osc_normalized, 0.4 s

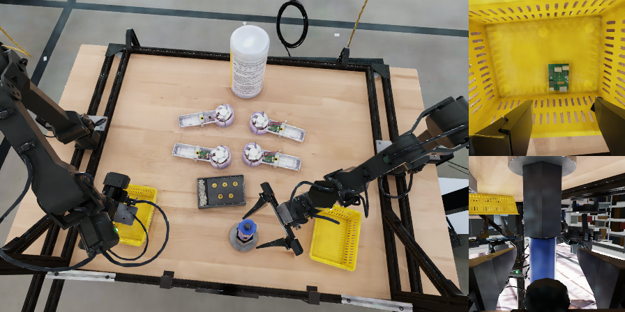R -235 -54 105, -48 84 -25, -87 -49 0, 71. L -225 295 76, 1 0 -100, -99 12 -1, 45. Camera -317 -8 790, 37 2 -93, 9 -100 1

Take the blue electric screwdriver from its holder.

[-0.071, 0.129, -0.022, 0.000, 0.000, 0.000, -0.81, 0.001, -0.003, 0.057, 0.003, 0.003, 0.008, -0.11]
